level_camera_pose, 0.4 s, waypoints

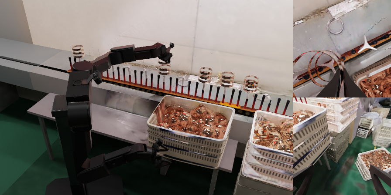R 117 1145 1095, 93 36 11, 11 0 -99, 99. L 163 947 1851, 42 84 36, 66 -1 -75, 6. Base. Camera 1425, 0 56 83, 100 0 0
R529786524593536511511500401099 L541737713542584536566499425006 B500500500

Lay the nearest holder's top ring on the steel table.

L541730713543583536566498425000
